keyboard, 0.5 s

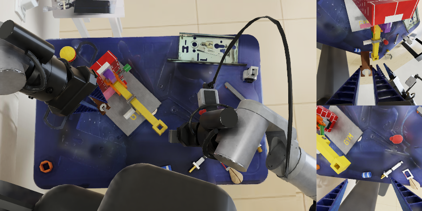R 82 984 104, -28 95 15, 96 28 0, 92. L -135 887 168, 47 88 -10, 69 -29 66, 26. Camera 1166, 0 98 18, 100 0 0

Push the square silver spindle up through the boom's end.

R> d24 f15 s20 k10 e10 L> d55 r11 s38 k7 q9 l6 x26
